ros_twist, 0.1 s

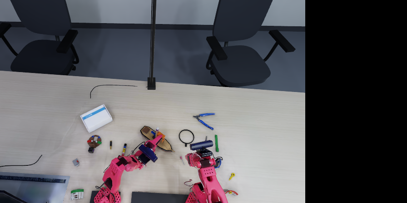R 158 -146 95, 46 11 -88, 23 -97 0, 18. L 237 -19 96, 76 -65 0, 0 -1 -100, 14. Camera -105 24 878, 57 0 -82, 4 -100 3

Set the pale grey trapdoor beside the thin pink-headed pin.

right_twist: {linear: {x: 0.000, y: 0.000, z: 0.000}, angular: {x: 0.00, y: 0.00, z: 0.00}}
right_gripper: {position: 0.018}
left_twist: {linear: {x: -0.013, y: 0.027, z: 0.011}, angular: {x: 0.06, y: 0.07, z: 0.05}}
left_gripper: {position: 0.013}
